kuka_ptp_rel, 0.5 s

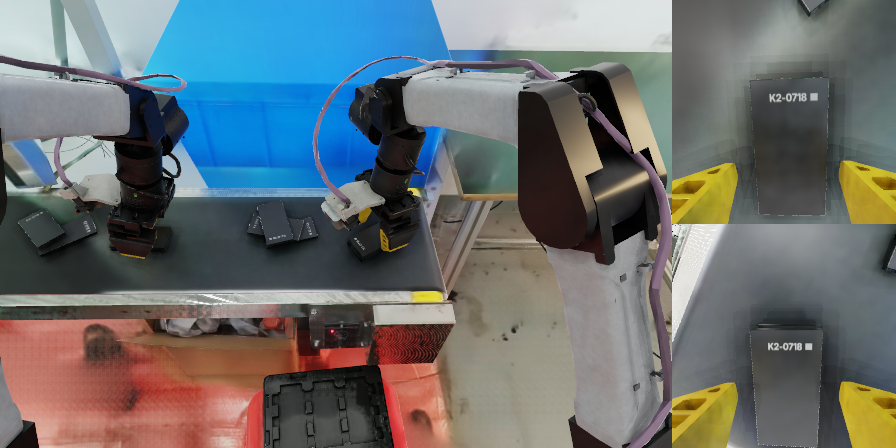R joints 26 130 103 -67 -11 -95, 363 -98 38, -15 14 -98, 86 51 -6, 64. L joints -11 121 85 -59 -15 -99, 373 277 26, -2 26 -96, 100 -5 -4, 63. Camera -53 -5 577, 62 -4 -78, -4 -100 3

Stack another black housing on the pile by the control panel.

R: PTP_REL {A1 6.99, A2 2.03, A3 11.78, A4 -2.67, A5 5.62, A6 15.68}
R: GRIP(64.2)
L: PTP_REL {A1 6.00, A2 -3.30, A3 0.24, A4 1.39, A5 -0.12, A6 16.72}
L: GRIP(68.5)
